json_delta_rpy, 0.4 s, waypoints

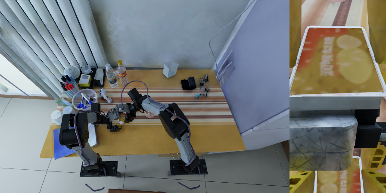R 302 134 60, -21 74 -64, 97 25 -2, 55. L 293 152 15, 19 -81 -55, -97 -24 2, 88. Camera -80 -13 971, 50 0 -87, -2 -100 -1

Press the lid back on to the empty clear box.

{"right": {"rotation": {"roll": -0.2, "pitch": 0.2, "yaw": 0.0}, "grip": 0.89}, "left": {"position": {"x": -1.9, "y": 6.0, "z": 6.0}, "rotation": {"roll": 0.0, "pitch": 0.2, "yaw": -0.1}, "grip": 0.95}}
